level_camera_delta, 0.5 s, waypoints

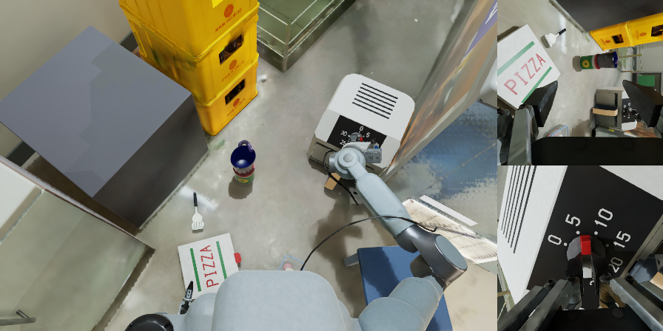R 400 1178 575, 34 71 62, 11 62 -78, 11. L -193 1138 37, 8 47 88, 24 -86 44, 79. Camera 1449, -1 93 37, 100 1 0

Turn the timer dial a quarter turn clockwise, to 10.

R499500501520540535493 L500500500500500500501
